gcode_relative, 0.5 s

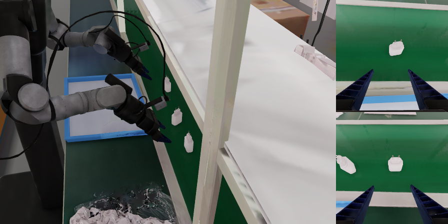R 453 -316 77, 75 4 -66, 5 -100 -1, 83. L 472 148 82, 73 -3 -69, 1 -100 5, 82. Camera 234 -1228 843, 19 79 -58, 97 -23 1

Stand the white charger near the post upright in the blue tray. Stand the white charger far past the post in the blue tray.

T1 G91 G1 X4.6 Y-2.9 Z-1.9 A-0.6 B0.3 C-1.6 S83.8
T2 G91 G1 X7.4 Y-8.4 Z-0.8 A1.2 B-0.4 C0.4 S83.3
